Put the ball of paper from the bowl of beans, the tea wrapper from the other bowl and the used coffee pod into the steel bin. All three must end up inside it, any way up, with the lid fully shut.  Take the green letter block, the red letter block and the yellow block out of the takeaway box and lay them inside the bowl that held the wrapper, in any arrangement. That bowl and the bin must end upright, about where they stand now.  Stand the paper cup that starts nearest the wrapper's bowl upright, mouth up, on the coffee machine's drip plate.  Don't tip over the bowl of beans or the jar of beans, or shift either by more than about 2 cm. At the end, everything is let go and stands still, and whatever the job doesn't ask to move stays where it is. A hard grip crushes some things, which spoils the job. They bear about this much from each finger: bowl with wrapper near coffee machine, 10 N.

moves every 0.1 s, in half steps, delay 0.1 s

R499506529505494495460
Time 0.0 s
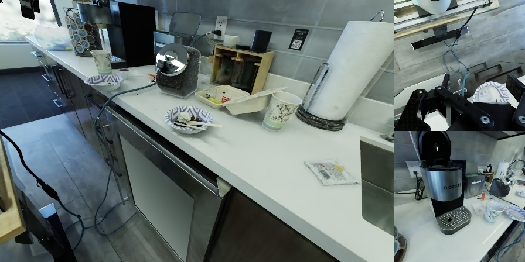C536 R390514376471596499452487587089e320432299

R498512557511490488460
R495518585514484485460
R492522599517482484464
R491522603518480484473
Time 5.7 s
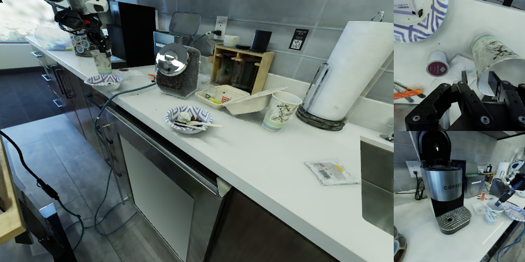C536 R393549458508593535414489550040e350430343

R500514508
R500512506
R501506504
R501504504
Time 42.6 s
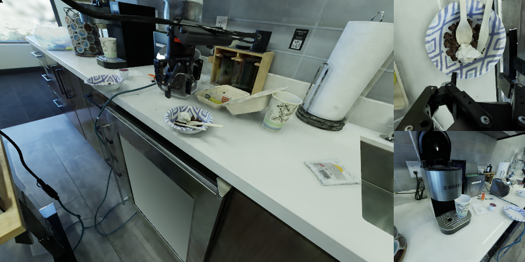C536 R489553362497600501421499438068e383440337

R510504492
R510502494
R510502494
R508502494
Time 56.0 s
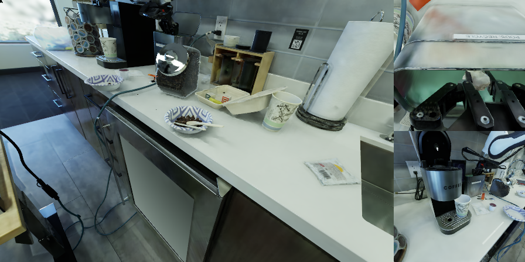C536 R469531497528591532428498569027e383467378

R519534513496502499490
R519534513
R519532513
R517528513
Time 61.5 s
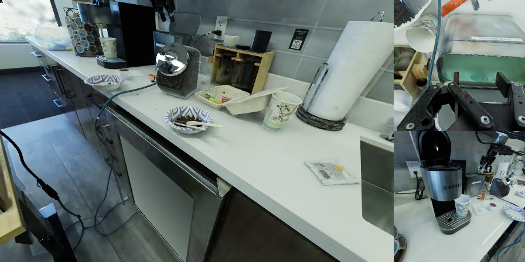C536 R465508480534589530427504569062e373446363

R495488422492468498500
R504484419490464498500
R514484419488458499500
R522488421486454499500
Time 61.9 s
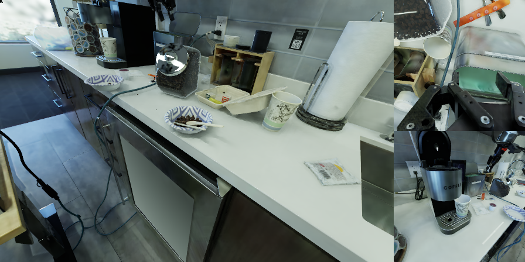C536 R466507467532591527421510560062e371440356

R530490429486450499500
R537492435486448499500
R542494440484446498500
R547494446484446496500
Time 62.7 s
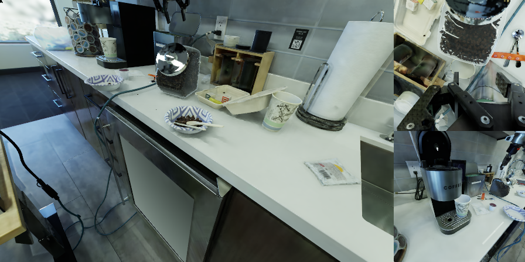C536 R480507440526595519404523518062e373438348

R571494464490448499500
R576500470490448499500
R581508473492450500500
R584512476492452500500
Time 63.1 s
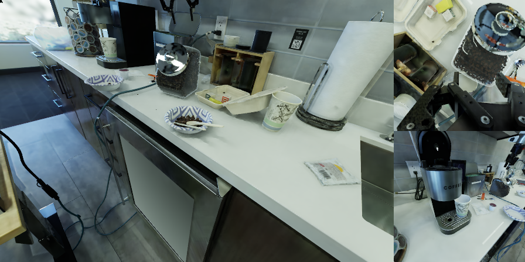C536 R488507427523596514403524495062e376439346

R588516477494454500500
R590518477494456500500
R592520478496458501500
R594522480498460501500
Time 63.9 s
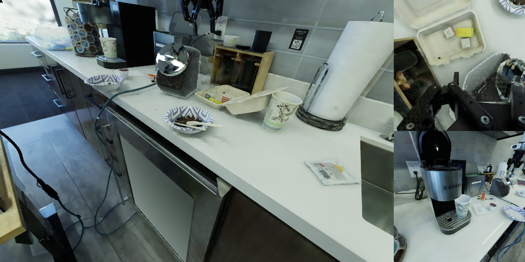C536 R509515409518598508411520458062e391449346

R587560489499468504500
R582570494499470506500
R566584506499476506500
R554590516500480508500
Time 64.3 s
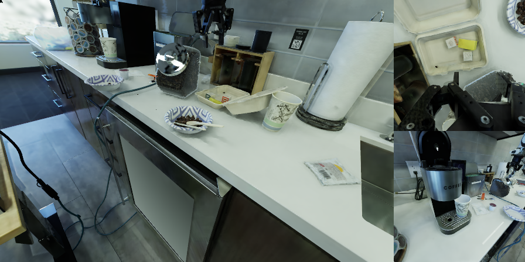C536 R516523404514599506415515449062e398456347

R539594524500484508500
R532596529500488508500
R525592531500490506500
R523582533503492505500
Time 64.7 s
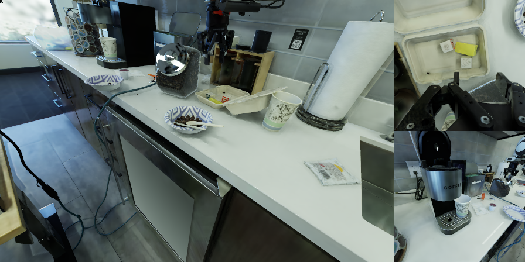C536 R518537404508600503416508446062e404466349

R521566530503492505500
R520554528503492503500
R520544526504492501500
R518538525504494501500
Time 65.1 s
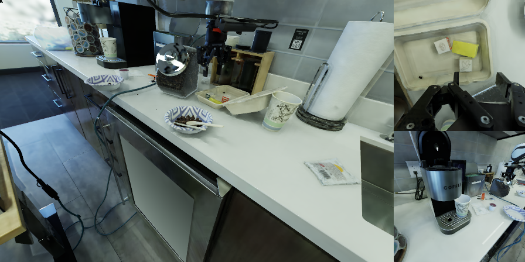C536 R517548406504600501417504445062e407472352

R519532523504494501500
R519528523504494501500
R519526521504494499500
R519524521504494499500
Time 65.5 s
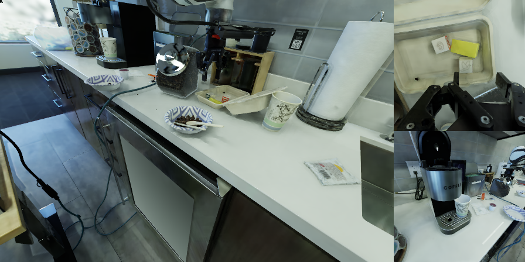C536 R517552407503600500417502444062e408475353

R517524521506496500500
R517524521506496500500
R518518519506496500500
R520514519506496500500
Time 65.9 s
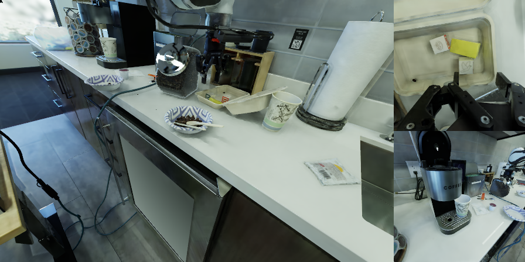C536 R517554407502600500417501444062e409477353

R520508519507496498500
R520506519507496498500
R518506519507496498500
R518506519507496498500
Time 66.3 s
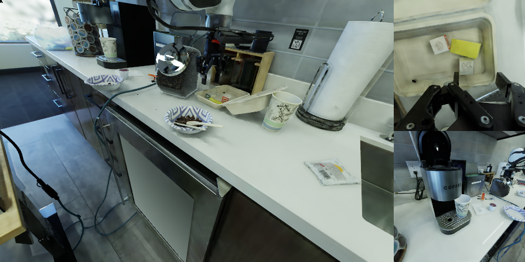C536 R517555407502600500417501444062e409478353

R518504517507496498500
R519498513505496497500
R519488507505496497500
R514484503
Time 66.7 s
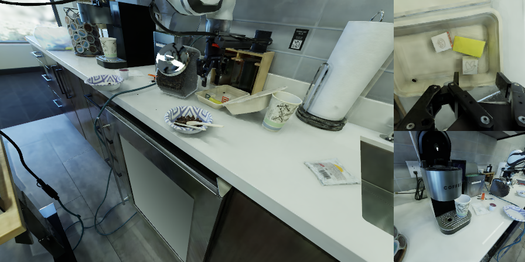C536 R518558410502600501418502443062e410481354

R506486500
R500490498
R496498499
R496502501
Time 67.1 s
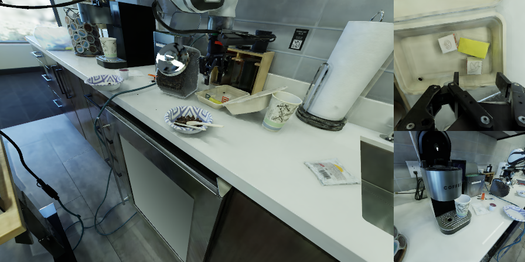C536 R520556410503600503418504443062e411482354

R496504501
R496502501
hold
hold
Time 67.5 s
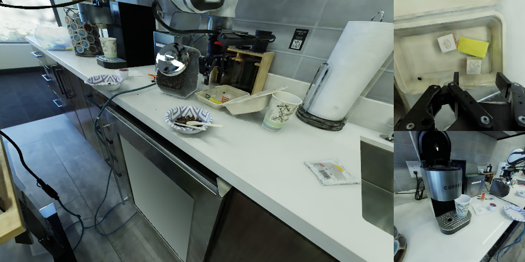C536 R520556410502600503418503442062e411482354

hold
R496522499500498500485
R494540499500496500485
R494552499500494500487
R500546500
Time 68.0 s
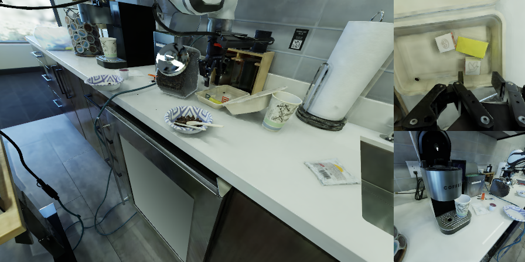C536 R519558409501600502419502441049e411482354

R502542500
R504534499
R506528500
R506526500
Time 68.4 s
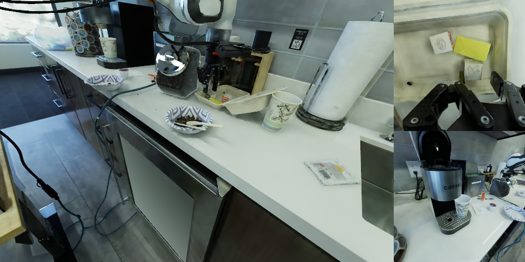C536 R518565410500600502420502440047e411484354

R506524500
R507522498
R507522498
R507520498
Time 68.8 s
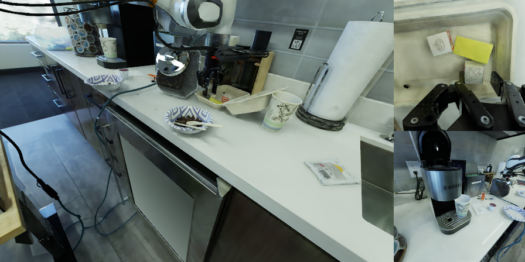C536 R518568410500600502420502440047e411485354

R507514498
R507510498
R509506498
R509504498
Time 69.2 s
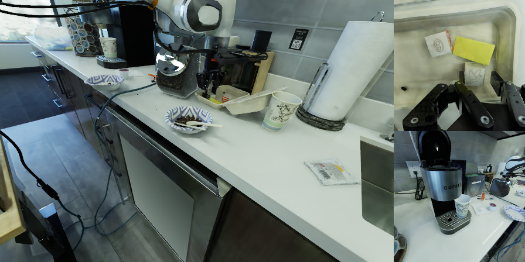C536 R518569410500600502420502440047e411485354

R505502495
R503502495
R501500496
R499496498
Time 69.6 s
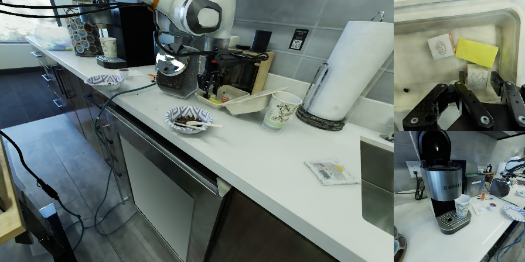C536 R519570410502600503420503440047e412485354

R499494498
R496494499
R496494499
R496496499
R498496500
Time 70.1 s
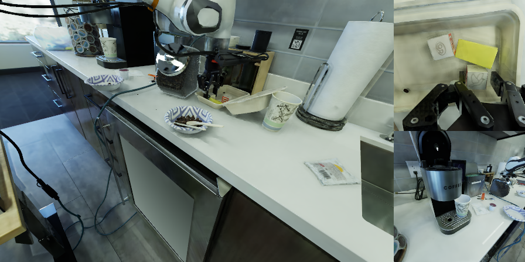C536 R519570410502600503420504440047e412485354

hold
hold
hold
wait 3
R500500500500500500460
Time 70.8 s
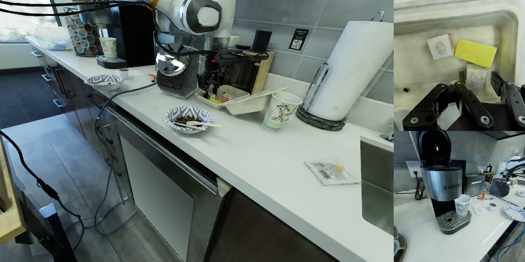C536 R519570409502600503420503440047e411484354

R500500500500500500460
R500500500500500500460
R500500500500500500466
R498500500500500500471
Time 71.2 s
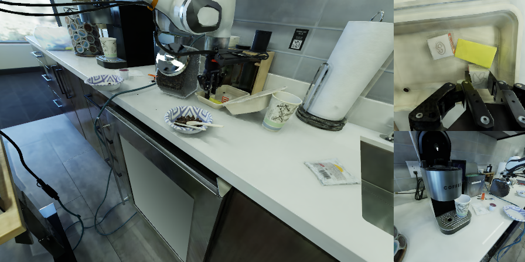C536 R519570409502600503420503440030e411484353

R500500500500500500471
R500500500500500500471
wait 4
R495454486
R491406471
R477386453500506500490
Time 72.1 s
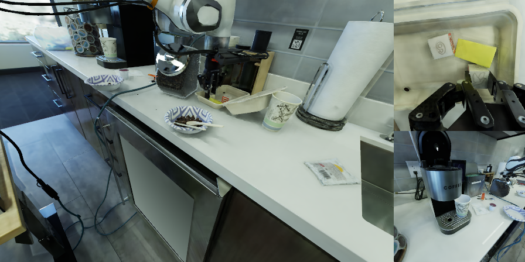C536 R519568409503600503420504440030e411482353

R462382439500512502490
R440410429499520506490
R422440425498528508490
R431470446500526506490
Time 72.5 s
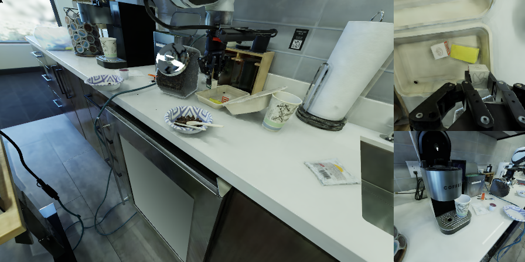C536 R517552402504600502418505443030e406469349

R429488447501530504490
R426496448503534503490
R417496444506540501490
R411492443506544501490
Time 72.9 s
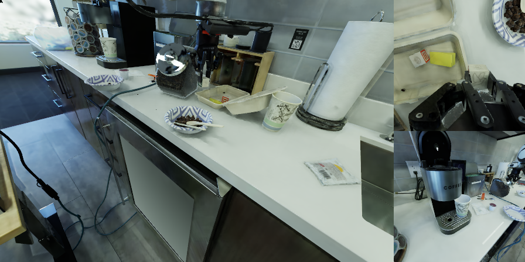C536 R508549393502600500412502453030e399456344

R404488447506546501490
R400486454506546501490
R395486465506546500490
R395488475506546500490
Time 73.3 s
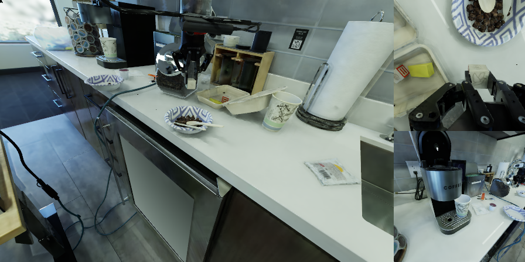C536 R496549385501600499404501471030e390446340

R394488486507544498490
R395488492507544498490
R397488501505544497490
R398488505505544497490
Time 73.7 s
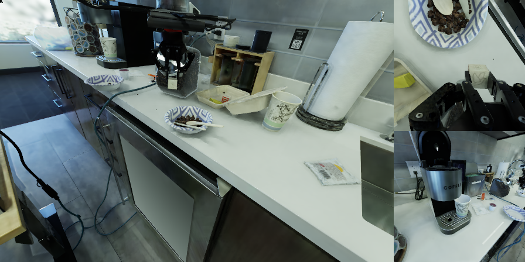C536 R481549381501600499401501489030e379437337

R401488514505542497490
R404488519507542498490
R407486526507540498490
R409486533507540498490
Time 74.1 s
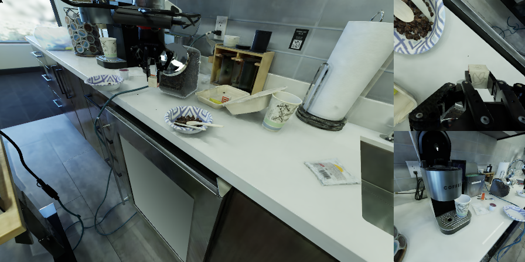C536 R465549382500600498400500507030e368432334

R413486542507540498490
R415486551507540498490
R419488560507538498490
R422488565507536498490
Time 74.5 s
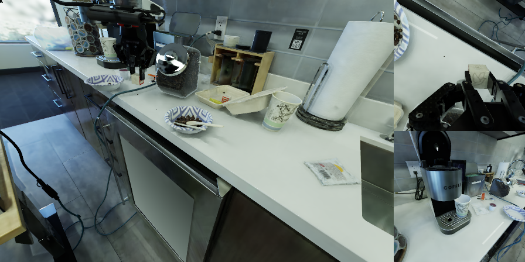C536 R451549385500600498403500523030e359429332

R427488570507536498490
R430488573507534498490
R433488578507534498490
R434488580507534498490
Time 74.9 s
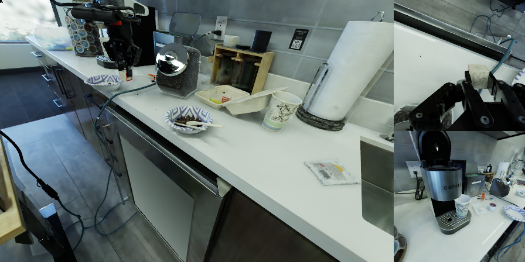C536 R438550393500600498407501537030e354428331

R436488583507532498490
R437488585506532500490
R437488585506532500490
R439488588506532500490
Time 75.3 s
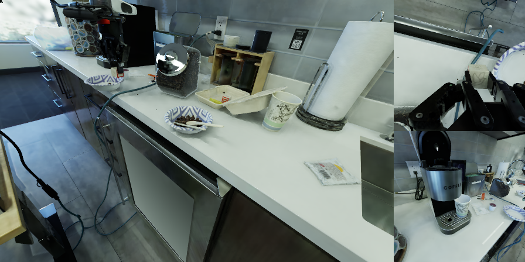C536 R427550402501600498412502548030e350427332

R437488587506532500490
R436490589506532500490
R436496589506530500490
R442502584508528502490
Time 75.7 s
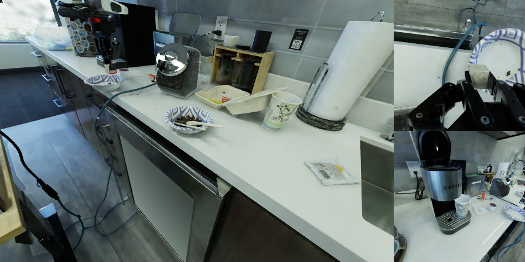C536 R417551412501600497419503558030e349427333

R458502570508522502490
R468510562508518502490
R477516558505514503490
R479520557505512503490
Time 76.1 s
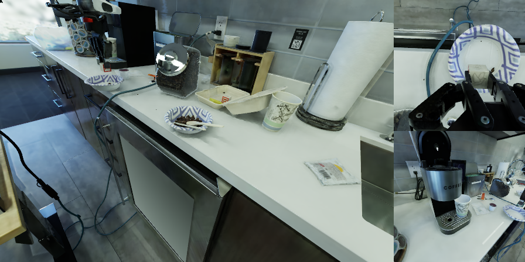C536 R409552418502600498423503564030e348427334

R482518555505512503490
R485516552505510503490
R493508546506510501490
R496506542506508501490
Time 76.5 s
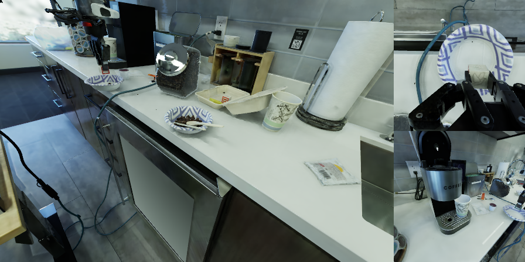C536 R406555421501600498425502566030e349428336

R497506543504508501490
R496508542504508501490
R494510542504508501490
R496508542504506501490
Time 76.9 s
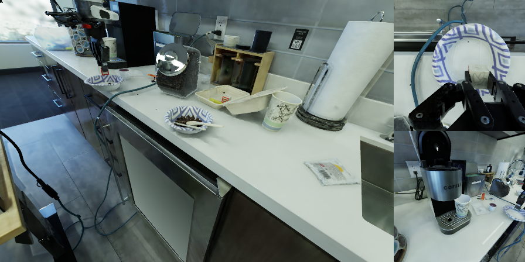C536 R404556423501600499425501566030e350428337

R501504537504506501490
R504500534504506501490
R506498533504506499490
R506496533504506499490
